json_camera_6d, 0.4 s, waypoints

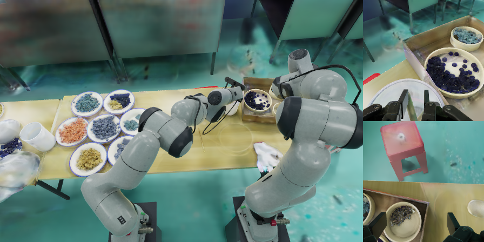R 647 -121 1167, 48 45 75, 9 83 -55, 88. L 328 -161 1320, 50 -15 85, 77 53 -36, 27. Camera 1171, -3 -55 -84
{"right": {"position": [0.647, -0.121, 1.167], "rotation": [0.874, -0.330, -0.356, 0.088, 0.829, -0.552], "gripper": 0.088}, "left": {"position": [0.328, -0.161, 1.320], "rotation": [0.393, -0.838, -0.379, 0.769, 0.525, -0.365], "gripper": 0.027}}

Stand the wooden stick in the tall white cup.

{"right": {"position": [0.647, -0.121, 1.167], "rotation": [0.874, -0.330, -0.356, 0.088, 0.829, -0.552], "gripper": 0.088}, "left": {"position": [0.281, -0.138, 1.279], "rotation": [0.389, -0.905, -0.174, 0.851, 0.425, -0.308], "gripper": 0.027}}
